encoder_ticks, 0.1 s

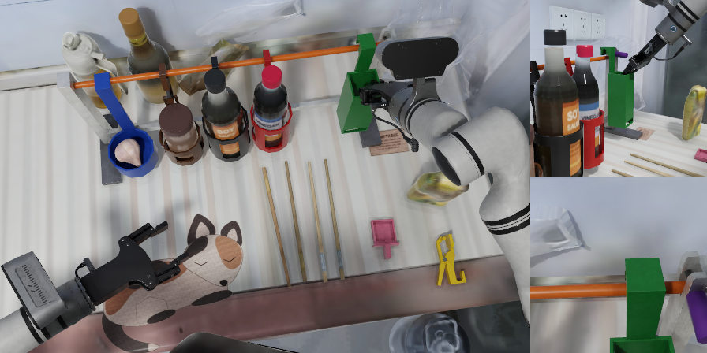R joints 66 86 -107 -75 50 72 28, 569 -98 176, 63 23 -74, 34 -94 0, 3. L joints 50 -95 89 120 57 58 271, 234 180 156, 72 -65 -26, -66 -75 5, 54. Camera 137 6 892, 31 7 -95, 21 -98 0
2800,3022,828,1194,2617,2868,2371,3,2621,962,3056,3418,2697,2705,5134,54

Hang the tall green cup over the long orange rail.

2803,3031,824,1209,2611,2854,2366,0,2621,962,3056,3418,2697,2705,5134,54
